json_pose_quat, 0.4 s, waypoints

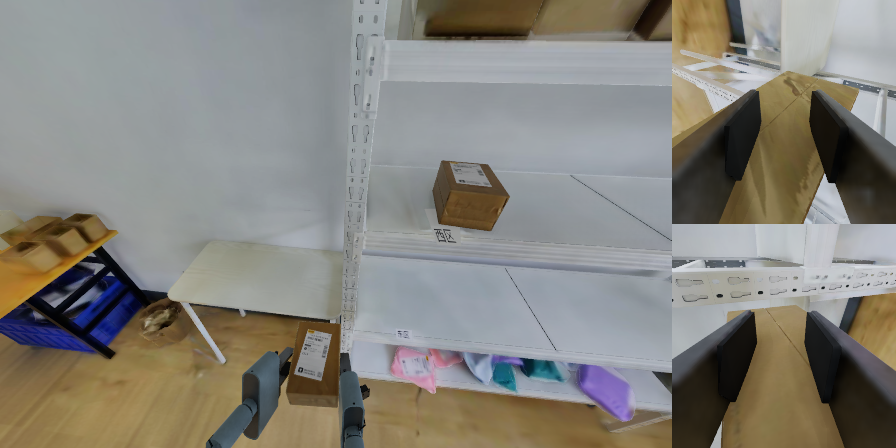R 456 -33 149, 94 7 -34, -34 2 -94, 37. L 467 129 153, 79 -32 -52, 54 -4 84, 38. Base. Camera 168 -1 883, 80 -1 -61, 0 -100 1
{"right": {"position": [0.456, -0.033, 0.149], "rotation": [0.429, -0.588, 0.569, -0.381], "gripper": 0.037}, "left": {"position": [0.467, 0.129, 0.153], "rotation": [0.425, 0.679, 0.549, 0.239], "gripper": 0.038}, "base": [0.000, 0.000, 0.000]}

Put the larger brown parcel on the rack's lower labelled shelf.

{"right": {"gripper": 0.036}, "left": {"rotation": [0.426, 0.679, 0.549, 0.238], "gripper": 0.036}, "base": [-0.012, -0.015, -0.029]}
